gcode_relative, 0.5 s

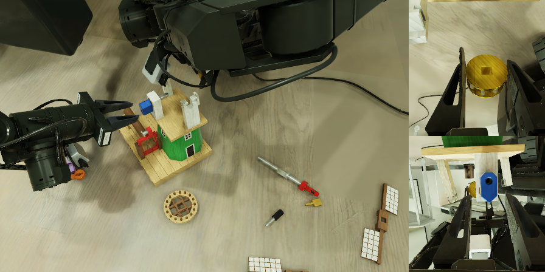R 192 -74 196, -72 55 -43, -63 -78 5, 34. L 66 46 208, -19 16 -97, -64 -77 0, 39. Camera 516 163 642, -56 -14 -82, -25 97 0

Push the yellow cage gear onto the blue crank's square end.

T1 G91 G1 X1.0 Y-1.8 Z-3.2 A4.7 B3.7 C-0.7 S33.5
T2 G91 G1 X18.3 Y-21.2 Z-5.7 A0.8 B0.5 C-0.7 S0.0
